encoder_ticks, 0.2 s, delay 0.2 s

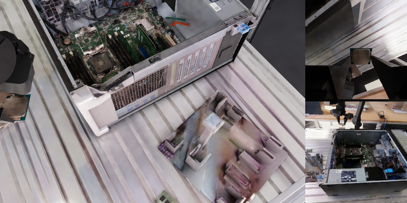R joints -25 70 63 -80 -1 -23, 175 -77 171, 6 0 -100, -4 -100 0, 50. Camera 411 -284 554, 3 45 -89, 100 -7 0
1764,2840,2761,1139,2032,1792,50

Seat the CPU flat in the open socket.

2065,2917,2978,1069,2013,1861,45
